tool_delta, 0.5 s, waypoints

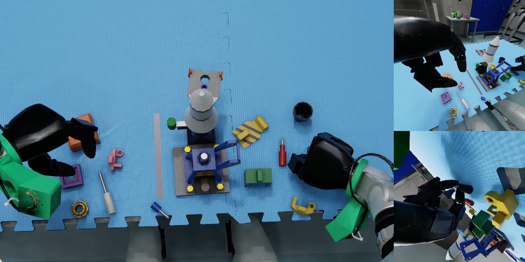R 224 1022 257, 5 86 51, -100 1 8, 9, tips -2 76 131, -1 92 130, -43 38 56. L -187 850 208, 34 93 -15, -73 16 -66, 28, tips 10 -69 133, 9 -101 134, -37 -38 67. Camera 1040, 0 96 29, 100 0 0

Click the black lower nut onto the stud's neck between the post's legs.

R487500475499501501491i500500500 L500500500500499501506t500499500
